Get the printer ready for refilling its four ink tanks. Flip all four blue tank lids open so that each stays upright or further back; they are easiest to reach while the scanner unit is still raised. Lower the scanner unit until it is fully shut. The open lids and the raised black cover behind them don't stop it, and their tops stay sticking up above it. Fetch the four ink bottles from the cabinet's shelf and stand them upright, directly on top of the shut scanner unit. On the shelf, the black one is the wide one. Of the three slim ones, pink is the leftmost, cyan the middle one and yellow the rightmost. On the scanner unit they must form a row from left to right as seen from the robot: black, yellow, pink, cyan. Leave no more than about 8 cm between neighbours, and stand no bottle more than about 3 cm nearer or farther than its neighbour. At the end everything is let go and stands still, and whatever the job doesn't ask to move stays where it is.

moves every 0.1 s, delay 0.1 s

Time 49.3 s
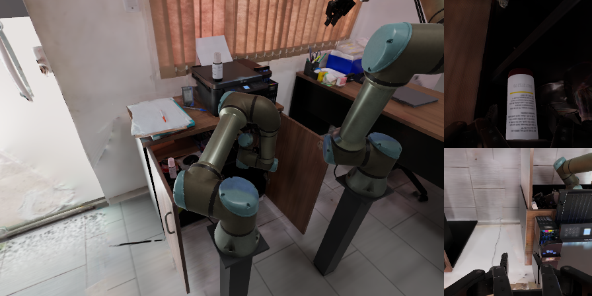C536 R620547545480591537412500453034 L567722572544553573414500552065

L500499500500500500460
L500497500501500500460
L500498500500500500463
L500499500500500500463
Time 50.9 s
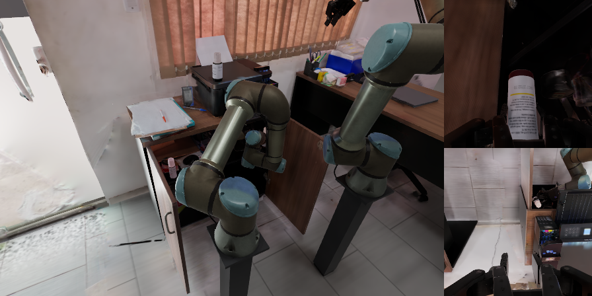C536 R620547545480591537412500453034 L570709561537553576410500543036

L515474461500489500490
L519466449500487500490
L518467451500486500490
L518467451500487500490
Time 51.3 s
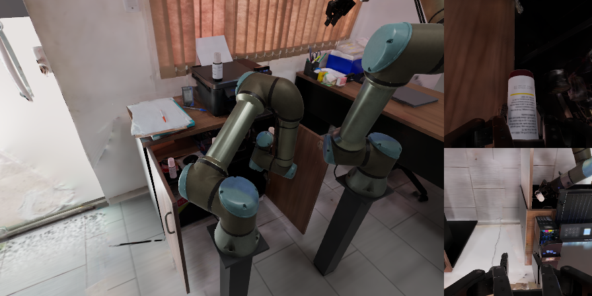C536 R620547545480591537412500453034 L576699544525553581404500529036

L518466451501487500490
L516465451500487500490
L515464451500487500490
L512461453500488500490
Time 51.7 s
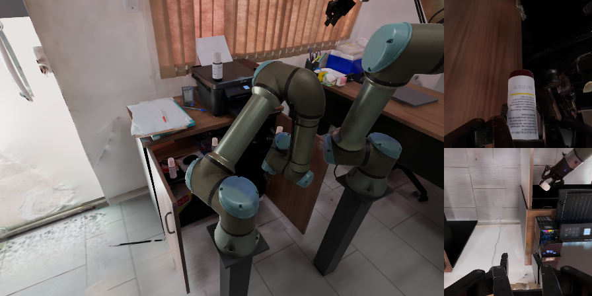C536 R620547545480591537412500453034 L582686526511553584401500513036

L509460453501489500490
L503456457500491500490
L499454458500492500490
L491450464500495500490
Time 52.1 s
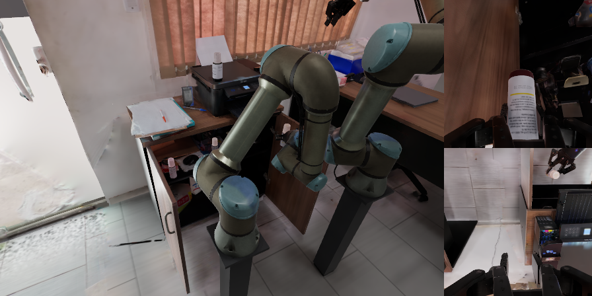C536 R620547545480591537412500453034 L584673512501553585400500501036

L486449467500496500490
L477448476500499500490
L473448481500501500490
L468449489501503500490
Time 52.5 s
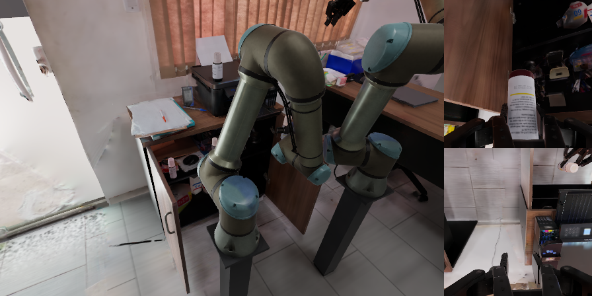C536 R620547545480591537412500453034 L577651500498553585400500498036

L467448493500504500490
L467448500
L468446503
L470446508
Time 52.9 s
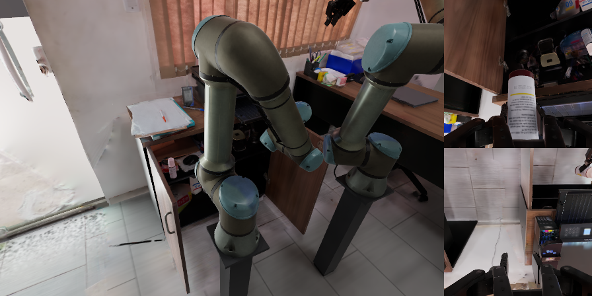C536 R620547545480591537412500453034 L565632499501553585400500501036

L472445510
L474445513
L475445515500499500490
L476444518500498500490
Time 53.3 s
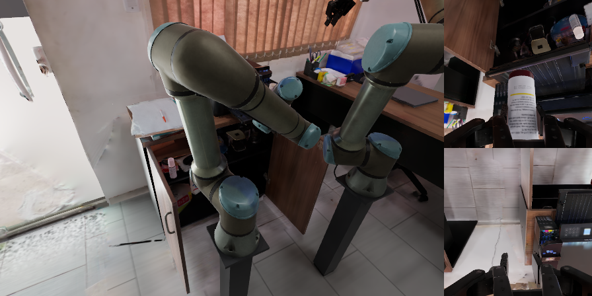C536 R620547545480591537412500453034 L555612503501553585400500501036

L477445519500497500490
L478445520500497500490
L479446521500497500490
L487466514
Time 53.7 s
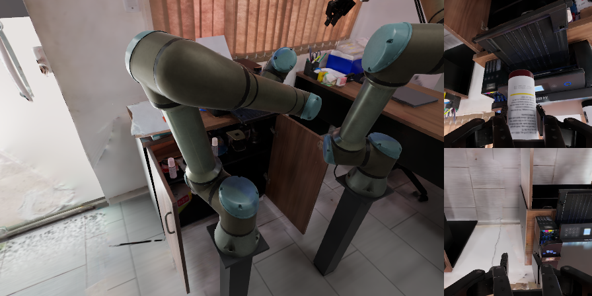C536 R620547545480591537412500453034 L546592510497553585400500497036

L495486506
hold
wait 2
L496500510500497500490
L482499536500490500490
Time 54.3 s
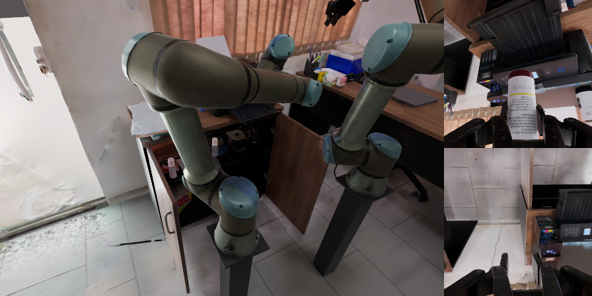C536 R620547545480591537412500453034 L545588512496553585400500496036

L461500569500481500490
L439507593500475500490
L424517597500474500490
L422523585500477500490
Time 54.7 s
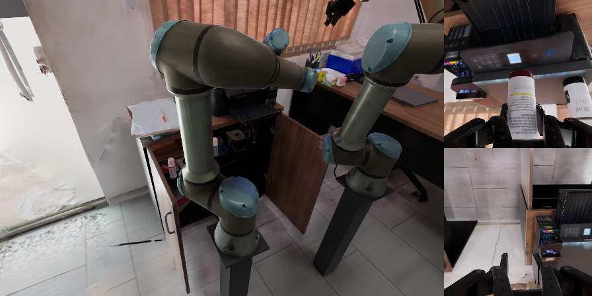C536 R620547545480591537412500453034 L529589537477553582404500473036

L441520557500484500490
L471511526500492500490
L492504506
hold
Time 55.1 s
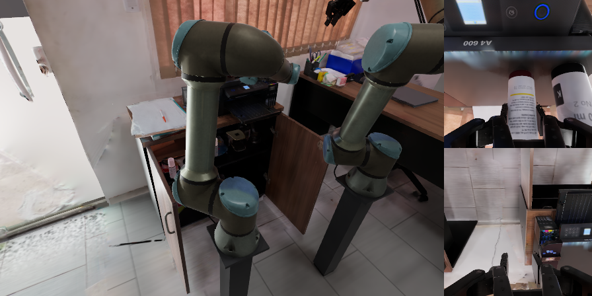C536 R620547545480591537412500453034 L511595556463553576410500456036

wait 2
L500502500
L500502500
L500503500
L500503500
L500504500
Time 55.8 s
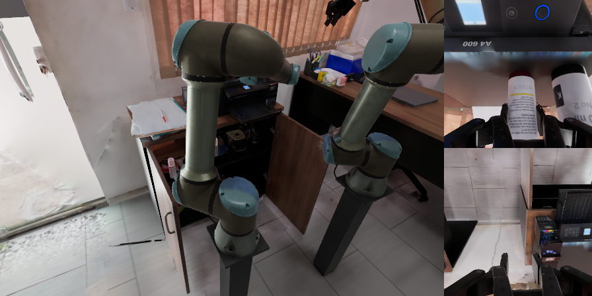C536 R620547545480591537412500453034 L511596556462553576410500456036

L500503500
L500503500
L500503500
L500503500
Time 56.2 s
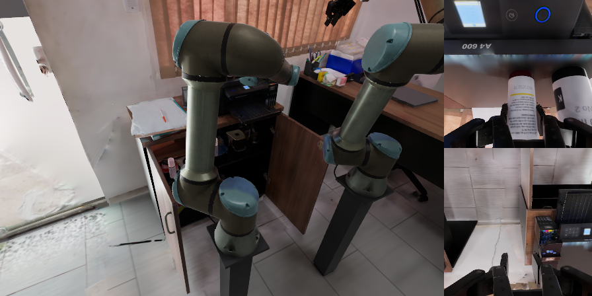C536 R620547545480591537412500453034 L511597556462553576410500456036

L500502500
L500503500
L500500500
hold
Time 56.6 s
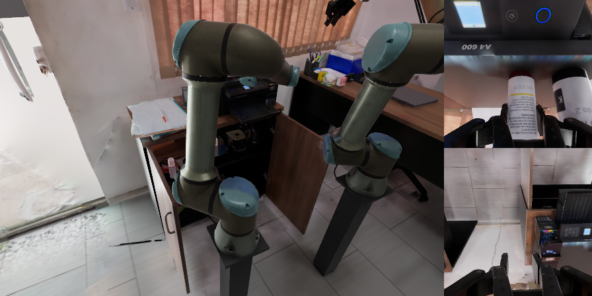C536 R620547545480591537412500453034 L511597556462553576410500456036

L500499500
L500498500
L501497500
L501497500
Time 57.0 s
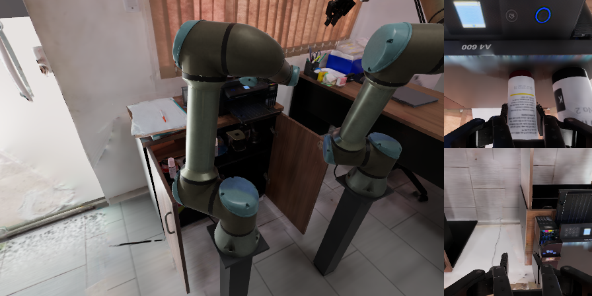C536 R620547545480591537412500453034 L511597556462553576410500456036

L501497500
L500498500
L500498500
L500498500501500500522
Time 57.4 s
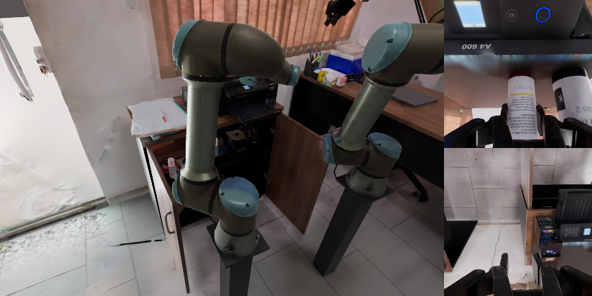C536 R620547545480591537412500453034 L511597556462553576410500456036

L500498500501500500522
L500499500501500500522
L500501499500500500517
L503497494500500500505
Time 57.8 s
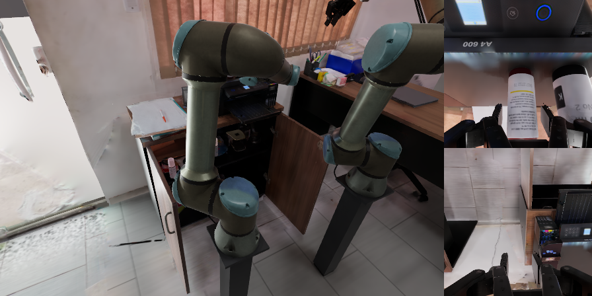C536 R620547545480591537412500453034 L511596556462552577410500456058

L506493489
L512482476
L517476466
L521468457
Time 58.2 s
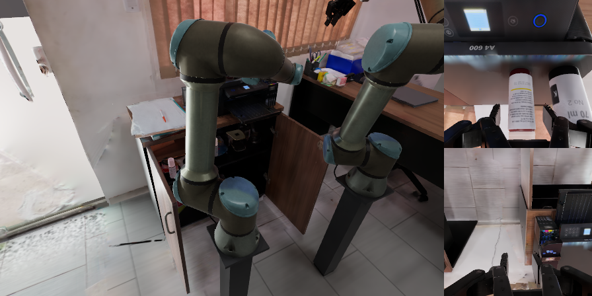C536 R620547545480591537412500453034 L515591548462552576410500456058

L522468455
L514479471
L506492488
hold
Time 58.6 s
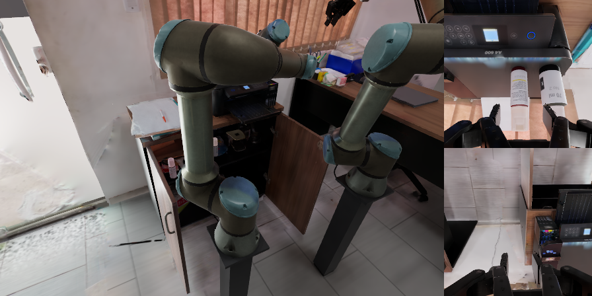C536 R620547545480591537412500453034 L521582537462552577410500456058

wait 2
L509509498499501499500
L534532490497504498500
L568564475495509496500
L594593454493513495500
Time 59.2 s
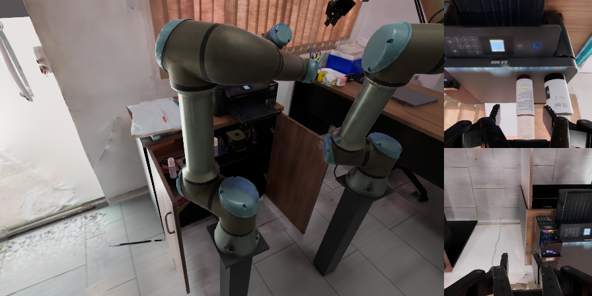C536 R620547545480591537412500453034 L531593533467555577408501460058

L604612432490515494500
L567575450493510496500
L560578438492510497500
L555587421492511498500
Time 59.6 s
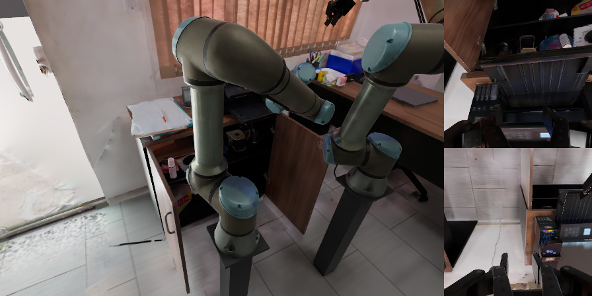C536 R620547545480591537412500453034 L560624514482564575404503473058

L547576429493510499500
L530567430493509499500
L519566427493509500500
L515580409491511501500
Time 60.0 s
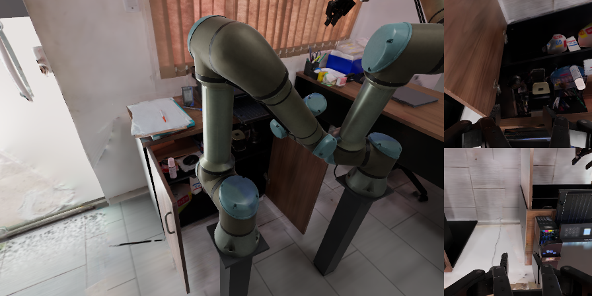C536 R620547545480591537412500453034 L575655484492572569401502487058

L502556433494508502500
L497533458496505501500
L498514482
L500503496
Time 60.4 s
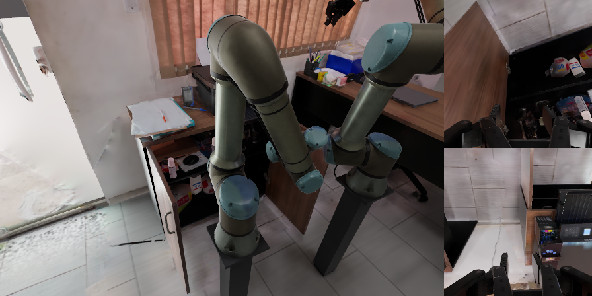C536 R620547545480591537412500453034 L575670466496576565400500495058

hold
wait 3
L499500502
L497502507501499500500
L492504514501497499500
